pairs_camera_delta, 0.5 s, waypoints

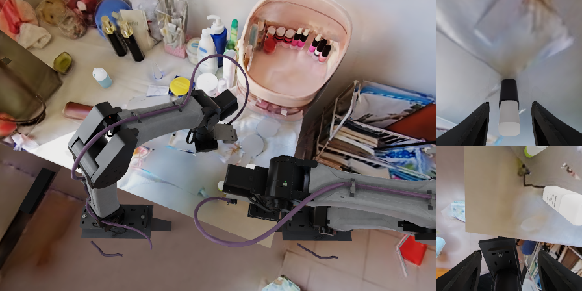R 109 139 628, 0 33 94, 17 -93 33, 54. L -42 -6 800, -2 35 94, 16 93 -34, 41. Camera 796, 0 -33 -94

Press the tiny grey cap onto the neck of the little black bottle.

R: position x=+0 y=+0 z=+0 rotation rx=+0.0 ry=-0.1 rz=-0.1 grip=+1 | L: position x=-7 y=-16 z=-61 rotation rx=+0.5 ry=+1.1 rz=-0.4 grip=+1
